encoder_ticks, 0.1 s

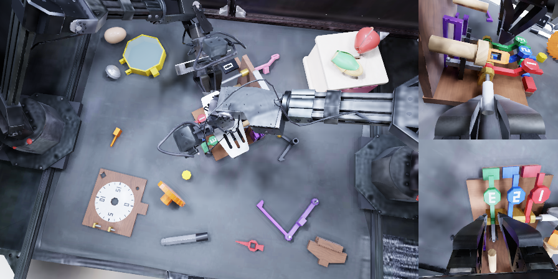R joints -6 22 1 0 66 -38, 43 -29 64, 1 -1 -100, 84 54 0, 16. L joints 42 44 -7 -58 84 111, 150 18 36, -80 -37 -47, -53 81 27, 9. Camera -128 -18 718, 23 4 -97, 13 -99 -1
1985,2303,2059,2046,2797,1620,16,2521,2553,1963,1387,3004,3313,9

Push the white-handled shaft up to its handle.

1983,2298,2052,2046,2801,1618,16,2501,2556,1964,1373,2999,3313,3
